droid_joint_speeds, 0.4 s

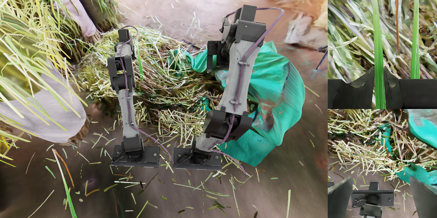R joints -12 86 111 -87 -6 -11, 279 -195 434, 47 0 -88, 0 -100 0, 87. L joints 11 142 116 -24 0 0, 596 256 150, 64 12 -76, 19 -98 0, 14. Camera -193 10 959, 48 2 -88, 4 -100 0

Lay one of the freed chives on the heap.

[0.00, 0.00, 0.00, 0.00, 0.00, 0.00, 0.00, 0.00, 0.00, 0.00, 0.01, 0.00, 0.00, 0.63]
